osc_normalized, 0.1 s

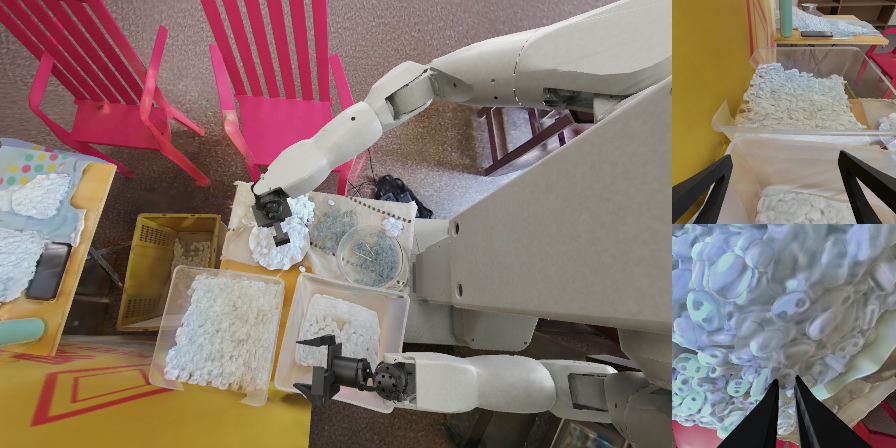R 575 -137 39, 10 5 -99, 91 40 11, 13. L 446 240 180, 93 -1 -36, -1 -100 1, 89. Camera 371 77 875, 1 -24 -97, -100 -5 0

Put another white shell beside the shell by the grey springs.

[0.005, 0.000, 0.019, 0.000, 0.000, 0.000, 1.00, 0.000, 0.000, 0.000, 0.000, 0.000, 0.000, -0.99]
